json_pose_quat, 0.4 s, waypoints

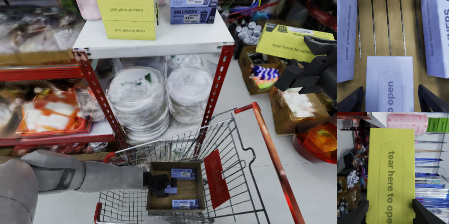R 560 -79 39, 87 49 -1, 1 0 100, 46. L 339 163 -745, 19 -52 -83, -94 -34 0, 67. Base. Head 21 53. Camera 134 79 254, 56 22 -80, 36 -93 -1
{"right": {"position": [0.560, -0.079, 0.039], "rotation": [0.351, 0.361, 0.613, 0.609], "gripper": 0.046}, "left": {"position": [0.339, 0.163, -0.745], "rotation": [0.165, 0.784, -0.551, 0.235], "gripper": 0.067}, "base": [0.000, 0.000, 0.000], "head": [0.370, 0.917]}

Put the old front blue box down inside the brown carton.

{"right": {"gripper": 0.029}, "left": {"position": [0.322, 0.157, -0.709], "rotation": [0.173, 0.782, -0.553, 0.228], "gripper": 0.068}, "base": [0.000, 0.000, 0.001]}
